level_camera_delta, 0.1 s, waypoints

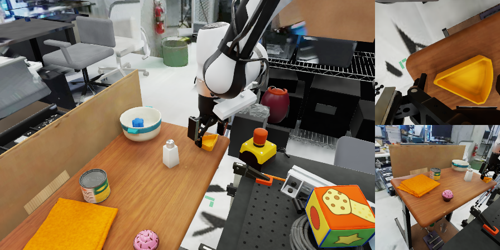R 70 493 664, 1 100 0, -76 1 -65, 89. Camera 507, 0 55 84, 100 0 0

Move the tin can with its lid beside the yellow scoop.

R489434488499500500500
